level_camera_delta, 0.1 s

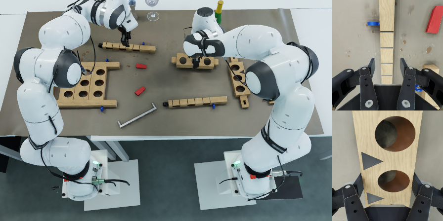R 135 1131 764, -3 100 -2, -5 -2 -100, 75. L -221 1089 866, 0 100 0, -10 0 -99, 52. Camera 1160, -1 92 39, 100 2 0

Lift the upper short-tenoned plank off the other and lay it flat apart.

R500507512502502496460 L500500500500500500501
